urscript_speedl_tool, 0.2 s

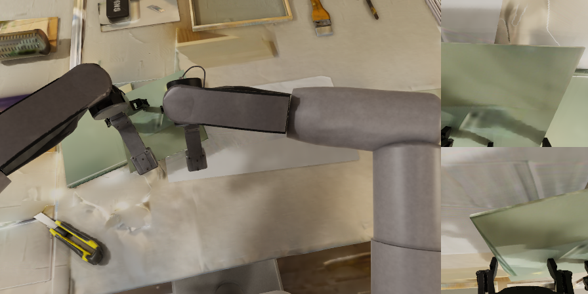R -104 640 366, -17 86 49, -98 -9 -19, 70. L -242 636 342, -14 93 35, -88 5 -48, 70. Camera 700, -1 93 37, 100 1 0

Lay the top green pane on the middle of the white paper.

speedl(in_tool([0.020, -0.122, -0.025, 0.05, -0.02, 0.05]), a=5) # right
rq_move(0) # right
speedl(in_tool([0.052, -0.113, -0.018, 0.03, 0.00, 0.09]), a=5) # left
rq_move(0) # left
